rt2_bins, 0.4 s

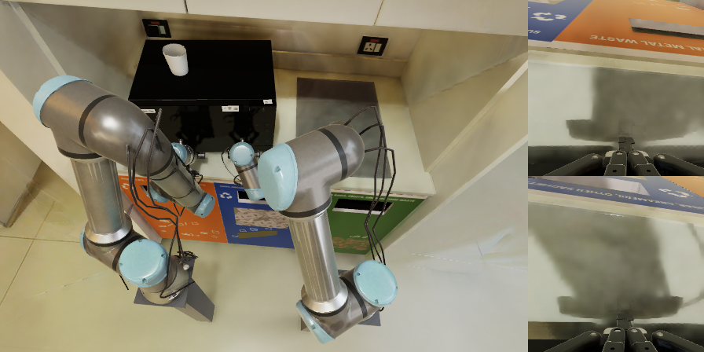R 519 105 21, 59 7 -81, -13 99 -1, 1. L 492 317 23, 58 8 -81, -12 99 1, 0. Camera -187 -8 991, 53 2 -85, 8 -100 3

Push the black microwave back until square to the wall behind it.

0 130 129 128 128 128 126 255 130 130 128 127 128 126 255
